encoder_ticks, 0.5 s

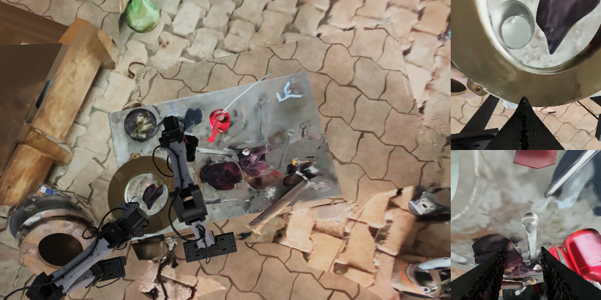R joints 4 121 97 -70 16 -61, 391 -246 74, -4 -29 -96, 91 -40 8, 47. L joints -56 81 50 -53 -6 -46, 149 38 67, 13 -3 -99, -18 -98 0, 0. Camera 117 -317 1457, 18 -4 -98, -21 -98 0
2098,3420,3153,1255,2234,1350,47,1409,2969,2614,1446,1981,1521,0

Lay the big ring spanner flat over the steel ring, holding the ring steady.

2077,3440,3190,1230,2238,1283,46,1406,2972,2614,1446,1983,1518,0
